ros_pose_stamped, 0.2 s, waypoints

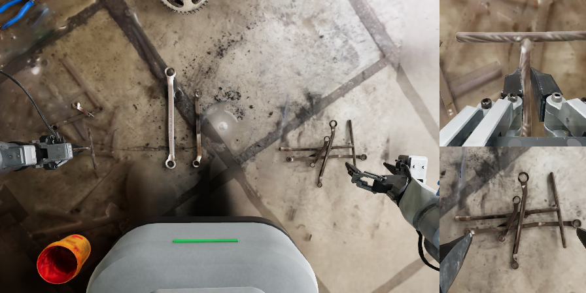R 233 -408 206, 36 0 -93, 1 -100 0, 101. L 251 384 44, 4 -28 -96, -99 -12 -1, 10. Camera 297 3 789, -4 -6 -100, 1 -100 6
right_pose: {position: {x: 0.2332, y: -0.4077, z: 0.2057}, orientation: {x: 0.983, y: 0.003, z: 0.183, w: 0.000}}
right_gripper: {position: 0.1014}
left_pose: {position: {x: 0.2512, y: 0.3839, z: 0.0436}, orientation: {x: 0.739, y: -0.658, z: 0.110, w: 0.094}}
left_gripper: {position: 0.0103}

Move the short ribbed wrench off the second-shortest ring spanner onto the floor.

right_pose: {position: {x: 0.2331, y: -0.4079, z: 0.2056}, orientation: {x: 0.983, y: 0.004, z: 0.182, w: 0.001}}
left_pose: {position: {x: 0.2359, y: 0.3823, z: 0.0221}, orientation: {x: 0.739, y: -0.656, z: 0.113, w: 0.101}}
left_gripper: {position: 0.0000}
